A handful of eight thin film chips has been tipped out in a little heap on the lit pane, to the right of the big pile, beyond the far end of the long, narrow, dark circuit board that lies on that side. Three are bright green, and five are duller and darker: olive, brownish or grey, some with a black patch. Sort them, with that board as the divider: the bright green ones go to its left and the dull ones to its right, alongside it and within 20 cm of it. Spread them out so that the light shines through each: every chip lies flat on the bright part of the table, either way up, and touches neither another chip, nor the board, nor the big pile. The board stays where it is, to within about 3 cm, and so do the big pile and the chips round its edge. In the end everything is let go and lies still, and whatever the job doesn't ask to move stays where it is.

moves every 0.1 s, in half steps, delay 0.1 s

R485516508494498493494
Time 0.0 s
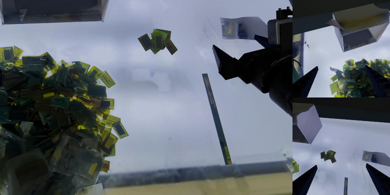C568 R585657336472557577594500534104e614653236 L455655319508555583599503488103e461645206

R471530515488494486494
R456540521487492487488e520488551
R455546525489494488488e526486549
R462542520493494489488
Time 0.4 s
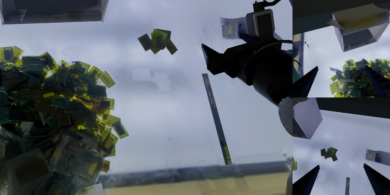C568 R577666341476566571592494538087e614651245 L455655319508555583599503488103e461645206

R460540520492494492488
R456546523489496490488e503484549
R454546523491496490488e510480551
R458548522491494488488
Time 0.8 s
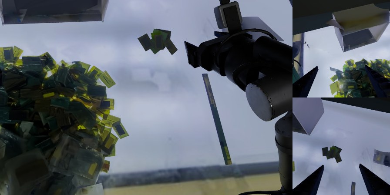C568 R569674345478572566591490540071e614649252 L455655319508555583599503488103e461645206

R456550523491494490488
R456546523491496490488e485478547
R456548521491496490488e488474552
R457548525491494488488
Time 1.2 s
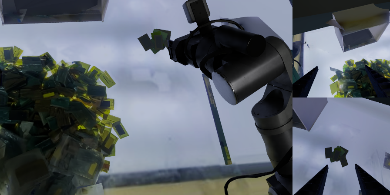C568 R561684350482577561589486544053e610645261 L455655319508555583599503488103e461645206

R460550520489494490488
R463544519492494492488
R473540515492496492489e481470540
R476532510494498491494e487468540
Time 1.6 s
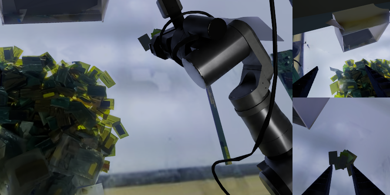C568 R553694353485582555586485548036e604640268 L455655319508555583599503488103e461645206

R486522512496498491500
R487518507497496495500
R489516505495496497500
R490516502495498495500
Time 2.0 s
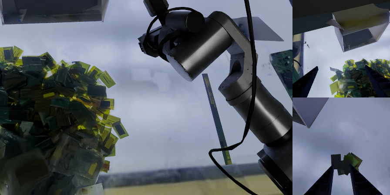C568 R551698355488585552585482550034e601636274 L455655319508555583599503488103e461645206

R491510504e495478522
R492510502497498497500e499476523
R499508506497496495500
R495510503497498495500
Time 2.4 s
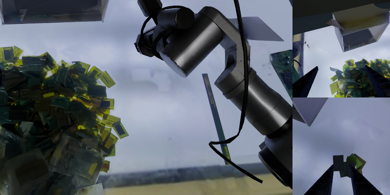C568 R550700356490586549584481551034e600633277 L455655319508555583599503488103e461645206

R494510501
R494506501498498499500
Re503486512
R496498501e504490509
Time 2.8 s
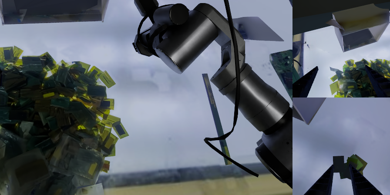C568 R548701356490587548583481552034e598631278 L455655319508555583599503488103e461645206

hold
hold
hold
R500510498
R501520498
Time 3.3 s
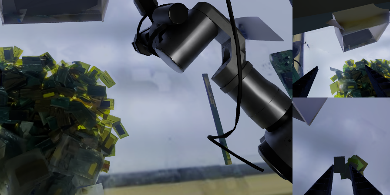C568 R549701356491587548583480552034e598630279 L455655319508555583599503488103e461645206

R501528494497500503500
R502530493
R501524496497500503500
R499520496e508494506
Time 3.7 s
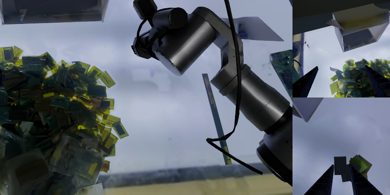C568 R549707355489588546583483553034e598630279 L455655319508555583599503488103e461645206

R500512498e508490508
R505506503
R500504500500500502494
R500504498500502502494
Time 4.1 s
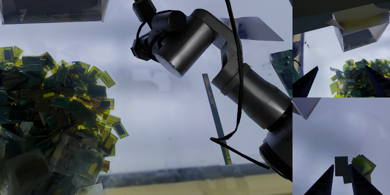C568 R549708356488588547583483553030e598630279 L455655319508555583599503488103e461645206

R501502498498502500488
R501502498498500500488
R501502498500500500488
R500502498500500500494
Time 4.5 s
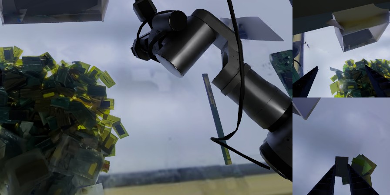C568 R549708355488588547583483553027e599630279 L455655319508555583599503488103e461645206

R502502500500500500494
R503492497500500500494
R505482497500500500504
R519472491497506503500
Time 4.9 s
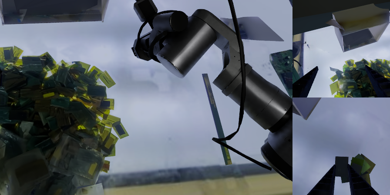C568 R550706355489588546584483552027e603631279 L455655319508555583599503488103e461645206

R533464484496512507500
R548468478498512507500
R555474472498510507500e571506489
R544484477497508505500e555502491
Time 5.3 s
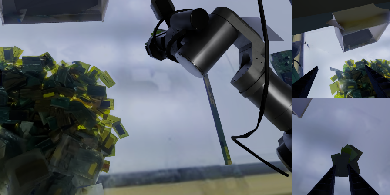C568 R559700351488588546588488545027e611632278 L455655319508555583599503488103e461645206

R540490480499506502500
R540492478497506505500
R541494482497508505500
R529494485499506504500
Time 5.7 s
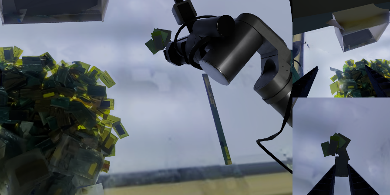C568 R568698348489589545591491541027e620632275 L455655319508555583599503488103e461645206

R516498490
R517500492499504502500
R516498490
R519498491498504500500
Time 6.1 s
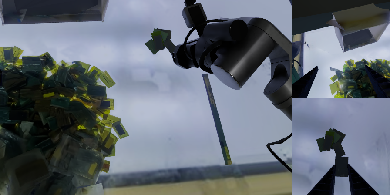C568 R571697346488589545592492540027e625633273 L455655319508555583599503488103e461645206

R513500493499504502500
R511500493
R511500493499504502500
R509498496
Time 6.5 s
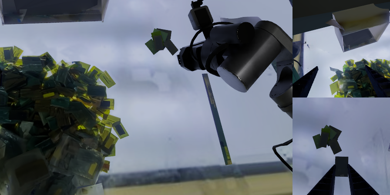C568 R574697345488589545592493537027e627633272 L455655319508555583599503488103e461645206

R511500495499504502500
R509500494
R505500497
R500500498
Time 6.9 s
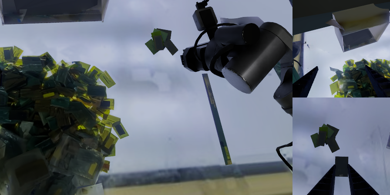C568 R575697344488589545593494536027e630633270 L455655319508555583599503488103e461645206

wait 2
R526504488499504502500
R550508478497510505500
R565512472497510505500
R561512471497508505500
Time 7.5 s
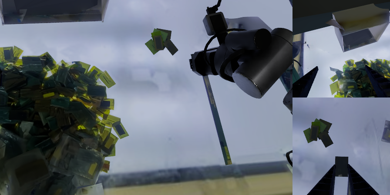C568 R584698340488589544595497532027e635633266 L455655319508555583599503488103e461645206

R563512472499508502500
R561516473499508504500
R561522471497508505500
R554522475497506503500
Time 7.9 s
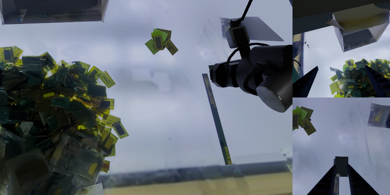C568 R597702334489590543597500526027e644633258 L455655319508555583599503488103e461645206

R541526482499508504500
R535532483498510507500
R524528488497506503500
R512516497e495510489
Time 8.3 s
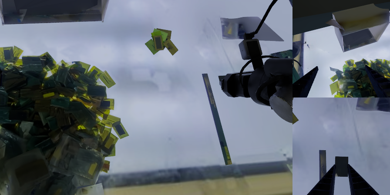C568 R604707331488590542598503521027e648633253 L455655319508555583599503488103e461645206

R500506500500500500514e492510492
R501504498500502500510
hold
hold
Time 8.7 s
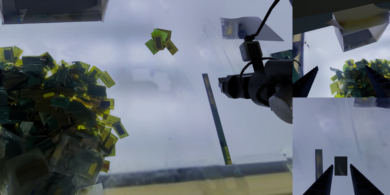C568 R604708331488590542598503521037e647634252 L455655319508555583599503488103e461645206

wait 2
R497488503
R493476504
R474466519500486502500
R458462529502472501500
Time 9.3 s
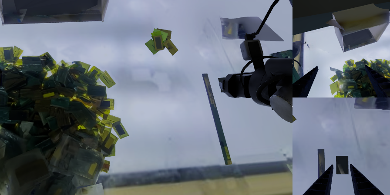C568 R600703333485590541596504528037e646633255 L455655319508555583599503488103e461645206

R449472537502472500494
R443484536500476500494
R442488534500480500500
R442494534500480500500
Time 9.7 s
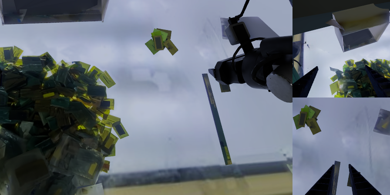C568 R588700340477589539590503544032e640631264 L455655319508555583599503488103e461645206

R439500535500478500500
R441500535502478500500
R448502531500480500500
R455504527500482500500
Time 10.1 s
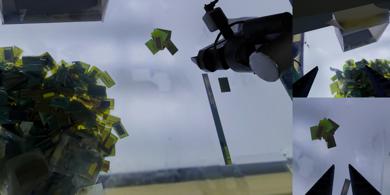C568 R577700347472589535581503558032e632630272 L455655319508555583599503488103e461645206

R464506523500486500500
R471506517500488500500
R480502513500492500500
R484504510500492500500
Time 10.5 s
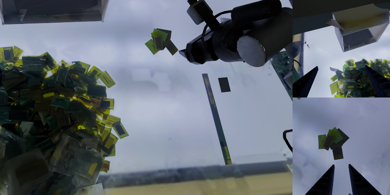C568 R571701350469589533576503564032e627629276 L455655319508555583599503488103e461645206

R486506510500490500500
R487506507500490500500
R489504507500492500500
R489504507500492500500
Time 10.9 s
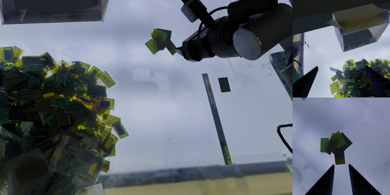C568 R569702352467589531572503569032e624628277 L455655319508555583599503488103e461645206

R489504507500492500500
R491506506500494500500
R493504504500494500500
R496502501
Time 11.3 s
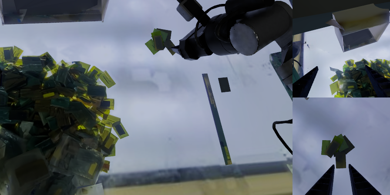C568 R567703353465589529569503573032e622628279 L455655319508555583599503488103e461645206

hold
hold
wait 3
R497512503
R495522503
